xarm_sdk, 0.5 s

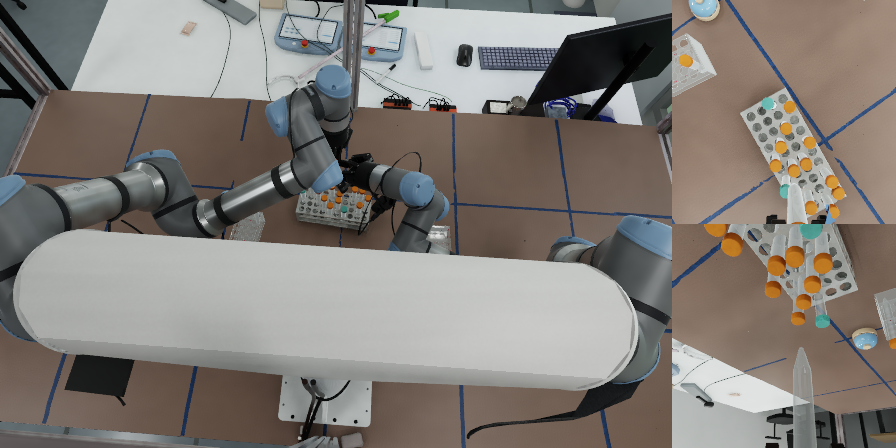R 514 15 319, 49 68 -55, -81 58 -1, 36. L 518 23 350, 0 0 -100, 81 -58 0, 21. Camera -151 -27 1394, 42 3 -91, 7 -100 0
right.set_servo_cartesian([513.7, 15.4, 319.2, -179.4, 56.7, -125.1])
right.set_gripper_position(350)
left.set_servo_cartesian([518.4, 23.4, 350.2, -180.0, 0.1, 54.5])
left.set_gripper_position(199)

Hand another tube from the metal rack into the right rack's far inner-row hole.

right.set_servo_cartesian([513.1, 16.1, 319.4, -178.9, 56.3, -124.7])
right.set_gripper_position(0)
left.set_servo_cartesian([518.8, 23.1, 350.2, -180.0, 0.1, 54.4])
left.set_gripper_position(0)
